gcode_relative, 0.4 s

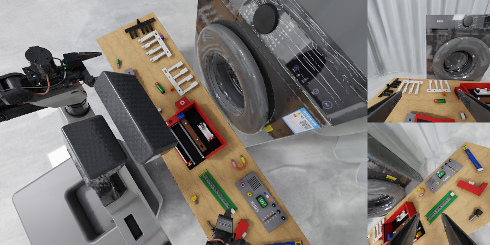R 209 -314 550, 54 12 -83, -53 -72 -45, 32. L 149 332 603, 92 1 -39, 1 -100 0, 89. Camera 186 -105 1167, 13 19 -97, 83 -56 0

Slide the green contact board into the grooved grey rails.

T1 G91 G1 X17.3 Y3.9 Z-29.0 A6.2 B11.1 C-8.5 S31.2
